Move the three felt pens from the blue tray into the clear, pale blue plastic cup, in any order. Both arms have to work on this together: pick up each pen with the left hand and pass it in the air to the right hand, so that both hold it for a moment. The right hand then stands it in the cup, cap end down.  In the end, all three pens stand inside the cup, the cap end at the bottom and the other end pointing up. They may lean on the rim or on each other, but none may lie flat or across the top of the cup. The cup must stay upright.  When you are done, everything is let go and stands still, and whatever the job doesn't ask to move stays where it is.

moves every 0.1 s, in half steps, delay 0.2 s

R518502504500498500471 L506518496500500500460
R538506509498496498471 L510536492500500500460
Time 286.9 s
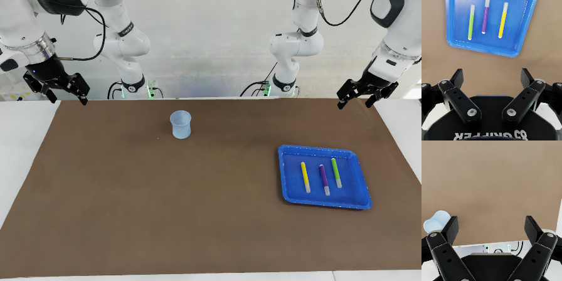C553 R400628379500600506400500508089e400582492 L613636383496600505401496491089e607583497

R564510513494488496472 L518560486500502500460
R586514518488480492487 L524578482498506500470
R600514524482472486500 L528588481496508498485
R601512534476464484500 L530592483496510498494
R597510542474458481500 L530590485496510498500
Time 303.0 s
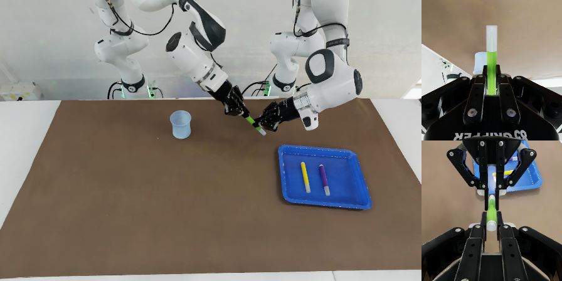C553 R536660398569570483476500403015e418584494 L543670397431570516476499403020e603583498

R448492521 L562486479500504498515
R429488525 L583488470496508496500
R415488528500496506490 L591504462490520492500
R409490534502494510490 L589520454484530490500
R409492540504492514490 L581536450482538486490
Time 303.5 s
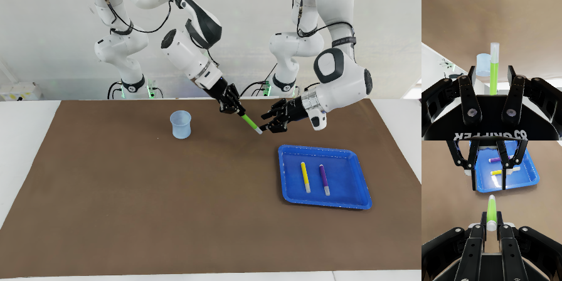C553 R531658400569570481473501404015e415582497 L551668396432571517475499403053e604583497

R409494542504490520490 L575544445480544484490
R409496544506492524490 L571546443478548484490
R411496544507494526490 L571544443478550484500
R409496544507496526490 L575542445478550484500
R409496544507496526490 L577542446478550482500
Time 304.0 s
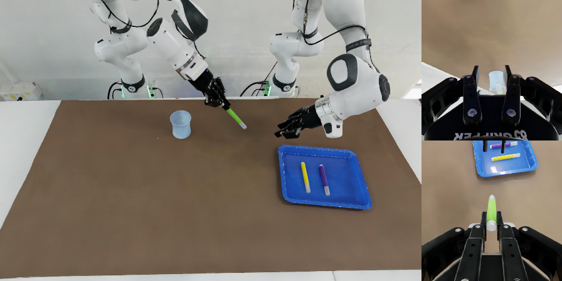C553 R517656405564575483475499403015e407580506 L566674390443579522453491412042e605585490

R407498542507496528490 L577540448478550482500
R407498542507496528490 L577540448478550482500
R407498542507498528490 L577540448476550484500
R407498542507498528490 L579542446476548484500
R407500542507498530490 L579544444474548481500
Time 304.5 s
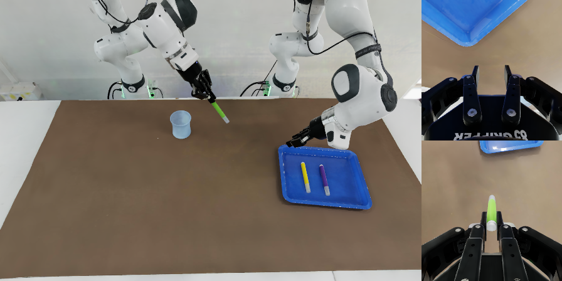C553 R504654412553584486476500403015e401580515 L579681384460588525428486432042e605588483

R407500542507498530490 L579544442474548481500
R407500542507498530490 L577544442474548481500
R405500540507498530490 L577542444474548481500
R405500540507498532490 L579542444474548481500
R403502540507500532490 L579544446474548479500
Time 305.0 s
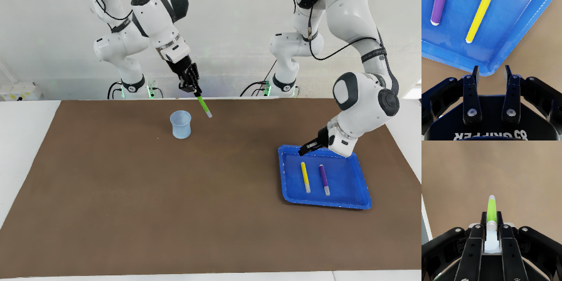C553 R491653418541591491476501403015e397581523 L593689377476595520410486459042e606590479

R405502538505500532490 L579546450474550479500
R407502538505500530490 L579548454476550480500
R415506534503500526490 L579550458478546482500
R425512531504500522490 L575548461480540484500
R440512521502500518490 L559538469484530488500
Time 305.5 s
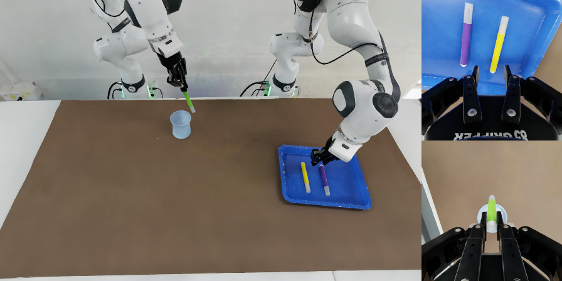C553 R478652424527596494476501403015e394582529 L606695368492599509401493489042e606591476

R450518517502500516490 L547538475488522490500
R456520513502500514490 L538538479492516492500
R460520511502500512490 L532534483494512492500
R464518509502500512490 L528536485496510494500
R466516507500498512490 L524534486496508494500
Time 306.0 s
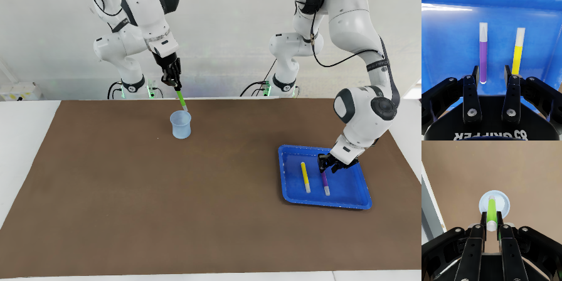C553 R472655427522597495476501403015e393583532 L614701364497600502400497504042e607592475

R470514505500498510490 L520532486496506496500
R472514503500498510490 L518530488498504496500
R472514503498498510490 L518530490498504496500
R474510501498498508490 L516524490498504496500
R476512500498498508490 L514524490496504496500
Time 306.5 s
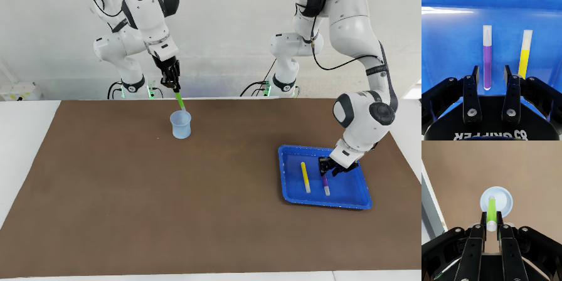C553 R471658428521598497476502403015e393583532 L616706363498600502400498506042e608594473

R476512498496498508490 L514526490496504496500
R478510498496498508490 L514522492498504496500
R478508498496498508490 L514518492498504496500
R478504498496498508490 L512514492498504496500
R478502498498498508490 L512510490498504496500
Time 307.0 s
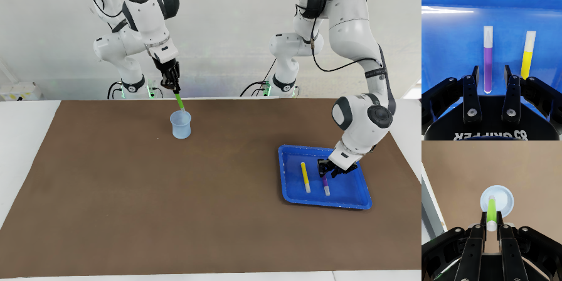C553 R471660429520598497476502403015e393583532 L616708363498600502400498506042e608594471

R478500498498498508490 L512510490496504496500
R476500498498498508490 L512510490496504496500
R476500498498498508490 L512510492498504496500
R476500498498498508490 L512510492498504496500
R476500498498498508490 L512510492498504496500
R476500498498498508490 L512510492498504496500
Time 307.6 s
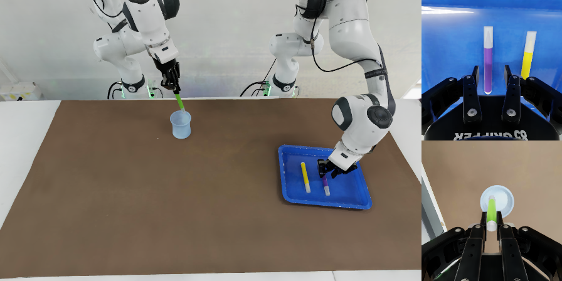C553 R471660429520598497476502403015e393583532 L616708363498600501400498506042e608594471

R480500500498498506490 L512510492498504496500
R486500504 L512510492498504496500
R490500506 L512510494
R494500506 L508508494
R494500506 L504504496
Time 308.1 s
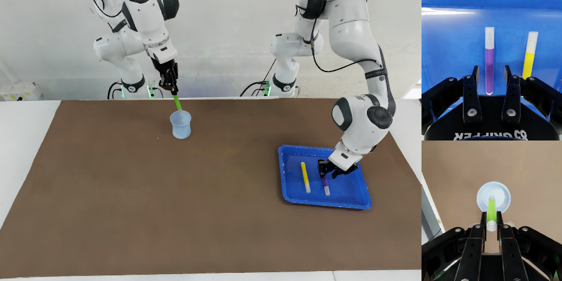C553 R469660428518598496476500403015e393583533 L617709362499600501400499507042e608594471

R496500504
R496500504
R496500504
R496500504
R496498504
R496498504
hold
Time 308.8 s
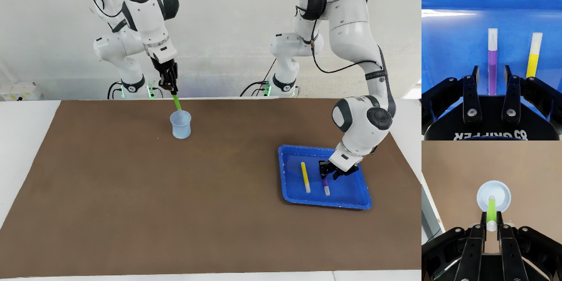C553 R468660428517598496476500403015e393583533 L618710362500600501400500508042e608595470

hold
hold
hold
R508514500502498506490 L500512500
R516526500504498514490 L500526500
R528542499506500522490 L498536500
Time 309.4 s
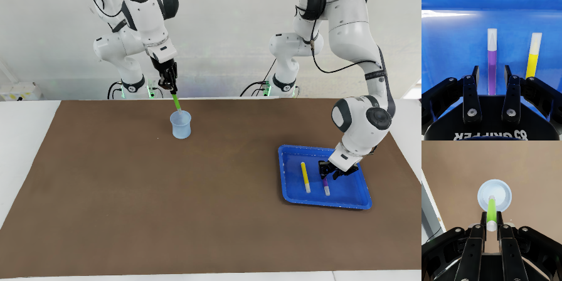C553 R468660429517598496476500403015e393583533 L618710362500600501400500508042e608595470

R540556493509502528490 L498542502
R544564487510504524490 L498538504
R544566483510504518490 L498532504
R536574481508506510490 L498522506
R530580481506506504490 L498516506
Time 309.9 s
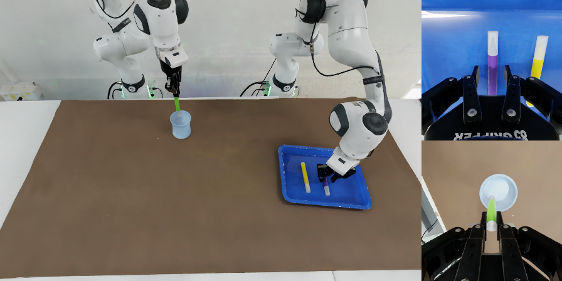C553 R470668431503600497479498402015e397582530 L618715361501600501400500508042e607597468

R526578483 L496512506
R522580486 L496512506
R520570490 L496510506500500502460
R520558492 L496512508500500502460
R520546490 L496510508500500502460
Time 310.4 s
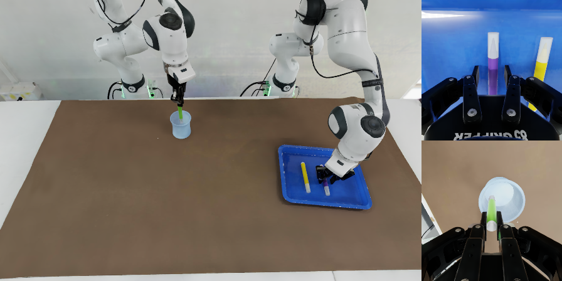C553 R472680431500600501479501402015e402580522 L618718361501600501400501508042e607597467

R518538490 L496508508500500502474
R518532488 L498508508500500502486
R518528488 L498508508500500502486
R518526488 L498506508500500502486
R520524488 L498506508
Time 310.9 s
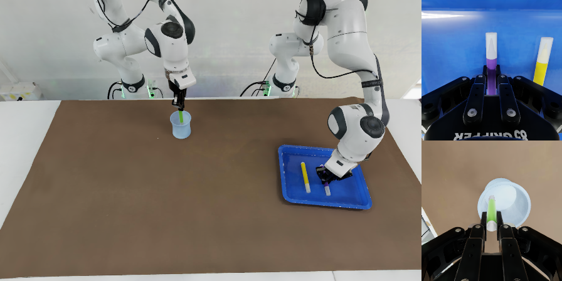C553 R472686431499600501479501402015e403580520 L618718361501600500400501508015e607598467

R520522488498504498514 L496488508
R520520488498504498513 L496468508
R518506488500504498513 L486440514
R518490490500504498506 L478414520502496502490
R518486490 L474412523
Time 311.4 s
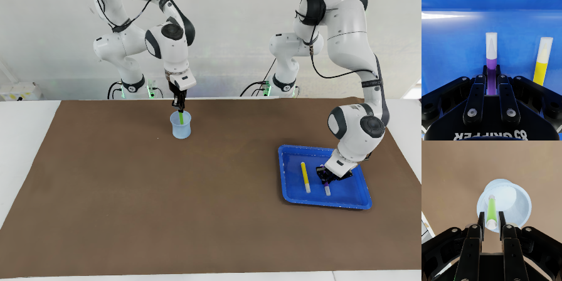C553 R472687431500600500479500402025e403580520 L618717361501600500400501508015e607597467

R518460488 L459412533508486506490
R518436490 L447420541514474510490
R526420487500506496500 L437432547520462514490
R534414481498506494500 L427438545524456518490
R547428473498506486532 L423442540526452521490
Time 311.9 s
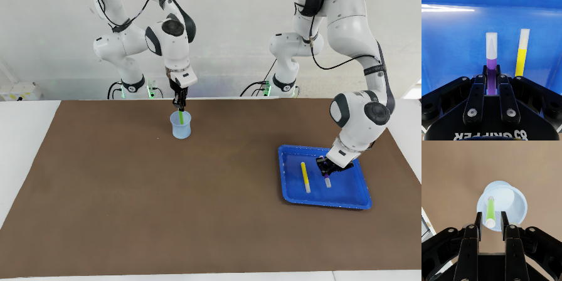C553 R474682430500600500479500402028e403580520 L613704365499600503400499503015e606593473

R559444467498506478532 L423444538526450521490
R569462463499506470532 L423444538526450523490
R579474460499504466520 L421444538526450523490
R587482454497502462507 L421442540526450523490
R593486454497500462500 L421440540526450523490
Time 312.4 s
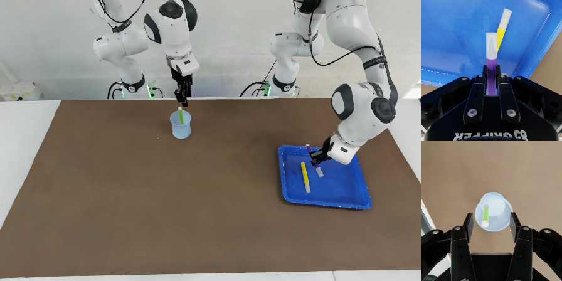C553 R481670425509600495477497403057e402580521 L602696372486598515404491474015e606592475

R597490452499500460500 L421438540526450523490
R597492450499500460500 L421436540526450523490
R597492446499500462500 L421434542526452523490
R597492444499500462500 L421434542526452523490
R597490444499500462500 L421436544526452521490
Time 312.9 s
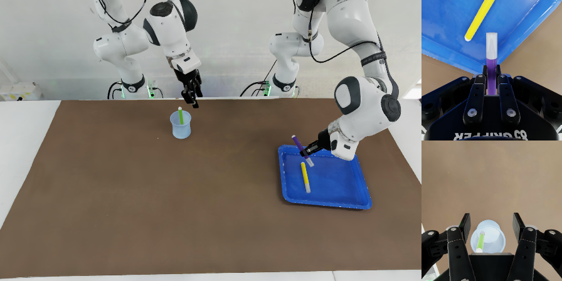C553 R493665419530595490477497403060e402580519 L590689378469592523418486444015e606591477

R597490444497500462500 L421438548526452521490
R597490444497502462500 L419440552528452523490
R597492444497502462500 L419442556528452523490
R597494444497502464500 L417444556528450523490
R595496444497502464500 L417446556526450523490
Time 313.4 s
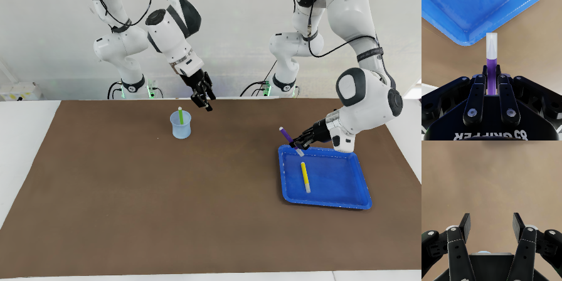C553 R506661412550586487478498403060e405580513 L577681382452585524440489421015e606589481

R595500444499502468500 L411450556526452523490
R595504446499504472500 L407454554524454520490
R589508450500504478500 L405462550518462516490
R581510454500504486500 L407468544514470512490
R563512461502504490500 L427474537508480510490
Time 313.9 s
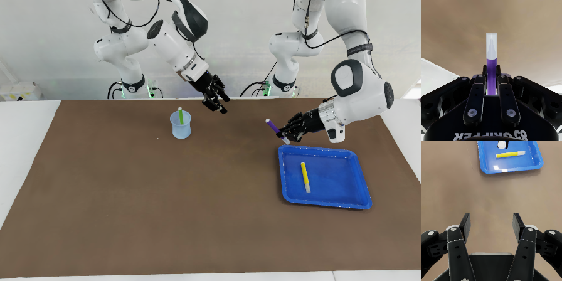C553 R520658406565574484478498402060e408580506 L564674389437575521465497406015e605586489

R557512463502506492500 L435476531504486508490
R551512467502506494500 L445480525502490506490
R547514471502506494500 L452480521502492506490
R545516473504506496500 L454480521502494504490
R543516475504506496500 L458480519502494504490
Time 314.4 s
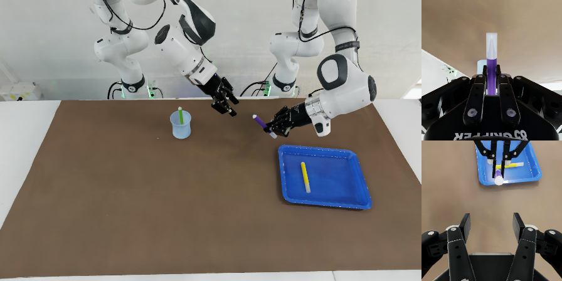C553 R527657403568572484479498402060e412581500 L553672393433572518473500404015e604584494

R541518475504506496500 L462480517502494506490
R539518475504508496500 L464482517502494506490
R538518477504508496500 L466482517502494506490
R534518477504508498500 L470482515502494506490
R536520477504508498500 L468480515500494504490
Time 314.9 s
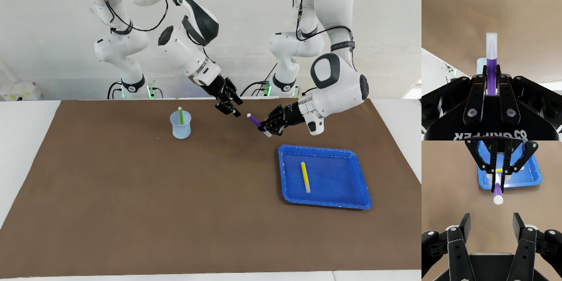C553 R530657402568571484480498402060e414582498 L548672394433572519473500404015e603584495

R536520477504508498500 L468480515500494504490
R534520477504508498500 L472480515500494504490
R530520479504508498500 L476480516502494506490
R526520479504508498500 L480480514502494506490
R524520480504508498500 L484480514502494506490
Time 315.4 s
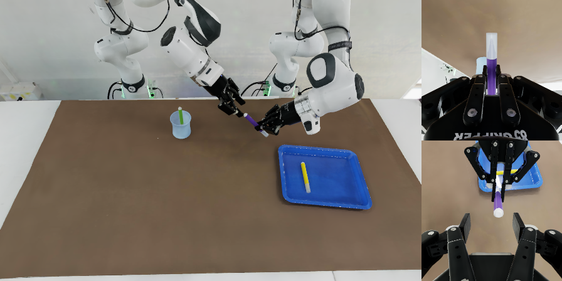C553 R532657401569571484480498402060e415582497 L545673395434572519473500404015e603584495

R524520480504508500500 L484480514502494506490
R522520480504508500500 L484480514502494506490
R522520480504508498500 L484480514502494506490
R524520480504508498500 L484480512502494506490
R522520480504508498500 L484480512502494506490
R522520480504508498500 L488484512502494504490
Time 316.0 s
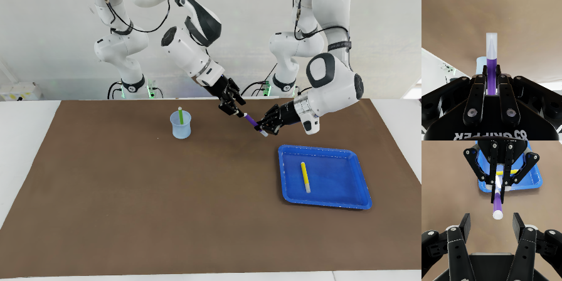C553 R533657401569571484480498402060e415582497 L545672395433572518473500404015e603584495

R522520480504508498500 L488486512
R522520480504508498500 L490488510
R522520480504508498500 L490488508
R522520482504508498500 L490488508
R516516486504504498500 L490488508
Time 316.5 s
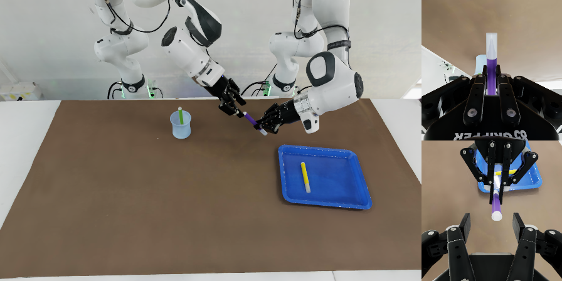C553 R533657400569571484479498402060e416583496 L545672396432571518474500403015e603584496

R510508492 L490488508
R502500494 L490488508
R500494498 L490488506
R498494500 L492490506
R496494500 L496492504
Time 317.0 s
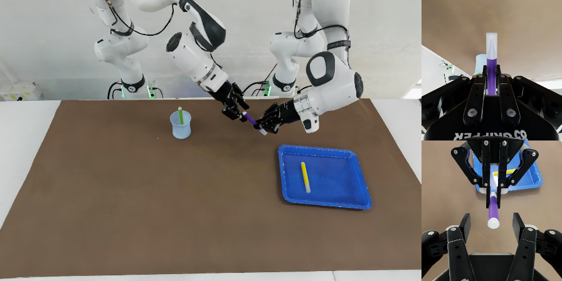C553 R536660399569571484477500403060e418584493 L544671396432571518475500403015e603584496

R496496500 L498496504
R496496500 L498496502
R496496500
R496496500
R496496500
R496498500
R496498502
R498498504
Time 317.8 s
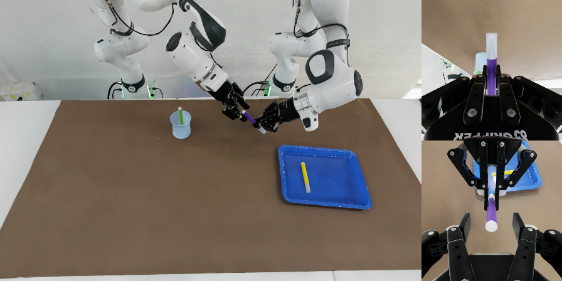C553 R536660398569571483477499403060e418584493 L543670397431571517476500403015e603583498

R500498506
R500498506
R500498506
R498498504
R498498504
R496498502
R498498504
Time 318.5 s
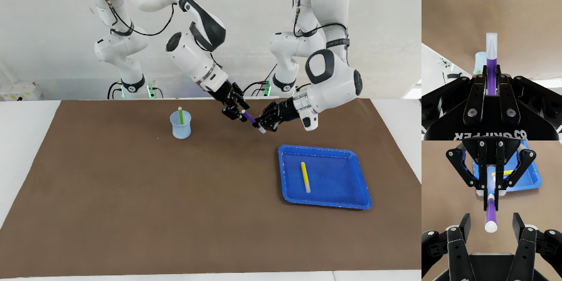C553 R536660398569571483477500403060e418584493 L543670397431570517476500403015e603583498

R498498504
R498498504500500500460
R498498504500500500460
R496498502500500500460
R496498502500500500460
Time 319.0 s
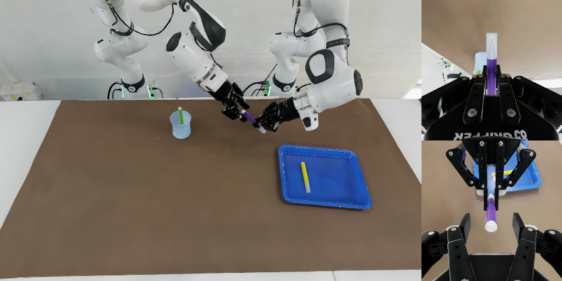C553 R536660398569571483477500403053e418584493 L543670397431570517476500403015e603583498

R496498502500500500471
R496498502500500500480
R496498502500500500484
R496498502500500500484
R496498502500500500484
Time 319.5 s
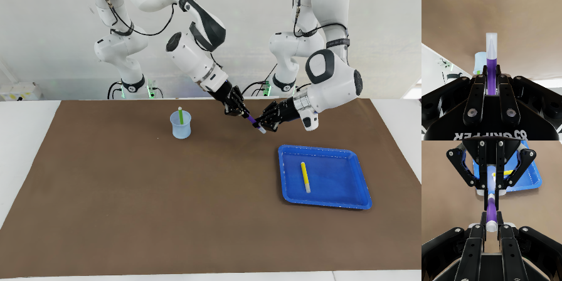C553 R536660398569570483477500403016e418584493 L543670397431570517476500403015e603583498

R496498502
R496498502
R496498502
R496498502
R496498502
R496498502 L500500500500502500538
R496498502 L500500500500502500538
R484496506 L516494496500502500538
R472494511 L534488493500502500528
R452494519 L558490481498506498515
R437492525 L579492472494510496500
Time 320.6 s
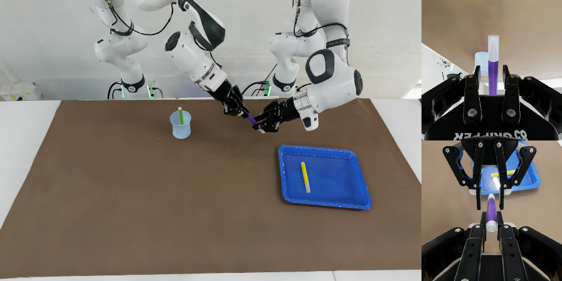C553 R535659398569570483476500403016e417583494 L544670396431570517477500403044e603583498

R425492529500496506490 L585508464488522490500
R419490530502494510490 L581524458484534486500
R419490530504494514490 L569538455482542482490
R417490528504494520490 L559546449480548480490
R417492526506494524490 L557550447480550480490
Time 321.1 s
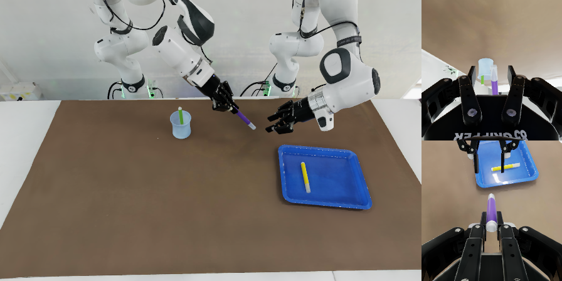C553 R525656401569571484475502403016e412581501 L556669394434573517469494405052e605584496

R419492526507496526490 L557550447480550480500
R419492524509496528490 L559548447480550480500
R420492522509498528490 L561548449480550478500
R420492520509498530490 L561546449480550478500
R422490518509498530490 L561544449478550478500
